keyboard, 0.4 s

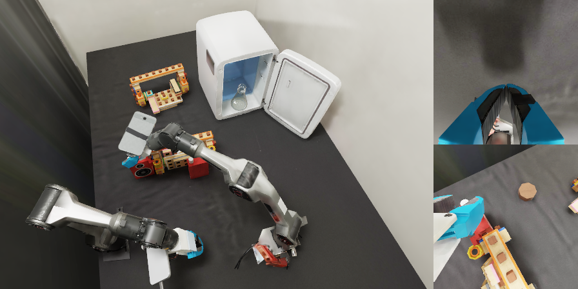R -323 877 456, -66 73 18, 27 0 96, 42. L -48 942 148, 29 96 2, -22 4 97, 0. Camera 1030, 1 86 51, 100 -1 0

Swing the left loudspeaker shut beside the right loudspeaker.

R> d1
